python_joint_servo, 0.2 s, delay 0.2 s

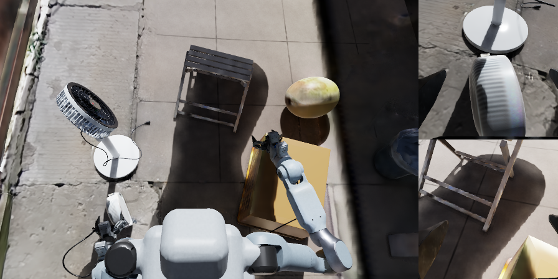R joints -70 30 27 111 59 -34 4, 547 -331 388, 79 22 -57, 27 -96 1, 101. L joints 142 -76 -49 -125 -33 -9 -1, 183 382 279, 83 16 -53, 22 -97 7, 100. Camera 11 5 1749, 34 -6 -94, -2 -100 5
right.servo_j([-1.221, 0.526, 0.472, 1.933, 1.029, -0.593, 0.061])
right.gripper.move(0.101)
left.servo_j([2.471, -1.331, -0.855, -2.183, -0.580, -0.153, -0.016])
left.gripper.move(0.100)

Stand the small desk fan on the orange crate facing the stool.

left.servo_j([2.511, -1.393, -0.649, -2.213, -0.505, -0.113, -0.267])
left.gripper.move(0.101)
